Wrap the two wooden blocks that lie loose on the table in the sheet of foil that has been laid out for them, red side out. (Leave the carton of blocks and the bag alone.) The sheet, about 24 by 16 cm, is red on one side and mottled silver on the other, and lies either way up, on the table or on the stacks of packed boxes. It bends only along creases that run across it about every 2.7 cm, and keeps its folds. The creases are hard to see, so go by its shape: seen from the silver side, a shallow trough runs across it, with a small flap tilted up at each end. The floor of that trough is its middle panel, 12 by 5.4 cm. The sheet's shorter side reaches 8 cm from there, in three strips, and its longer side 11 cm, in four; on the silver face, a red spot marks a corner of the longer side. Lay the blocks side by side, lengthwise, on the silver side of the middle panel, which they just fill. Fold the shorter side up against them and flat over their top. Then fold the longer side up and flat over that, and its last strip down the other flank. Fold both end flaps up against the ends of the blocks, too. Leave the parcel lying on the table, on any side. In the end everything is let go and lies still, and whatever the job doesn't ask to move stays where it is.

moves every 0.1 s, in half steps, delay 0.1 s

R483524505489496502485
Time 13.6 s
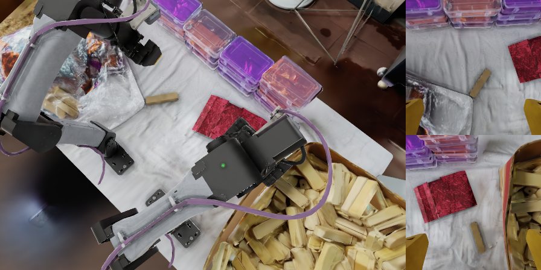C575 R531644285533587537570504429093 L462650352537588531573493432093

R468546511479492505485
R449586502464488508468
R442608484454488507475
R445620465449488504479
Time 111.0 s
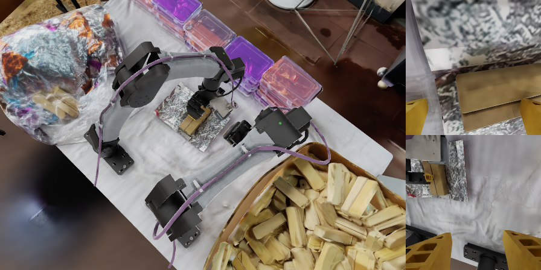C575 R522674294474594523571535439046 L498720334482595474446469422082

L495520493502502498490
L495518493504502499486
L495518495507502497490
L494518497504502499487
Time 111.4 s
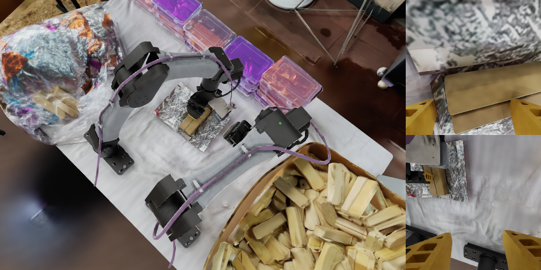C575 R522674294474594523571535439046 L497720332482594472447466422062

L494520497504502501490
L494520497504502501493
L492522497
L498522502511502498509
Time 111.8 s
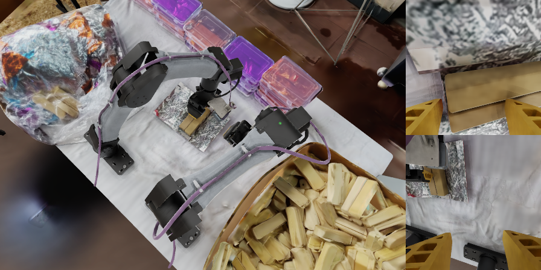C575 R522674294474594523571535439046 L497719332483594472447467422056

L501520506517502493509
L501490506520502489507
L498460502520502491500
L500430502527502486505
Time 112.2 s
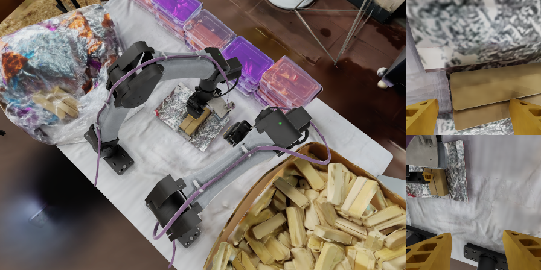C575 R522674294474594523571535439046 L497719333487596475445472421065

L501400504536500480500
L505408507532500479500
L511432510525498484500
L485474481527496484508
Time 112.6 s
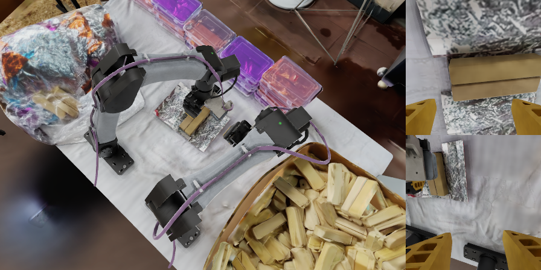C575 R522674294474594523571535439046 L497709332493599485442484420069

L459494451532496481508
L441500425541498470513
L457494428550498458510
L487504457548494453510
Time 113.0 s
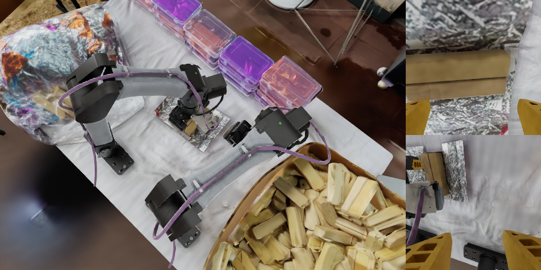C575 R522674294474594523571535439046 L485712321494600495440492420083

L507514481542490456505
L527506509530486464500
L536492518523488469500
L539478521519490473500
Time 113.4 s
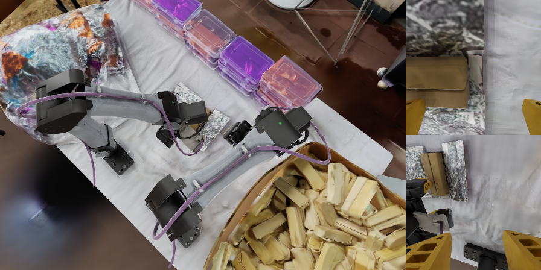C575 R522674294474594523571535439046 L480717314505599509440510421090

L532476517514492478500
L522476512511494482500
L519478509511496484500
L517482509510498487500
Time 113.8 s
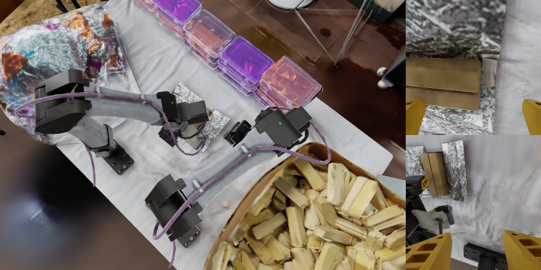C575 R522674294474594523571535439046 L482715316511599513443517420090

L511490506505498493500
L503498505
hold
hold
